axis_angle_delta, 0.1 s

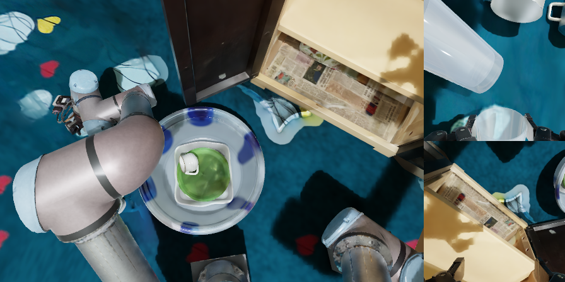R 376 -274 622, 47 3 -88, -2 100 3, 87. L 592 646 67, -11 38 -92, -59 72 37, 62. Camera 209 219 1101, 24 -4 -97, -14 -99 0

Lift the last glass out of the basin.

right gripper: 8.8
left position: 0.2 0.6 -3.1; rotation: -0.23 0.13 0.97 0.4; gripper: 2.2
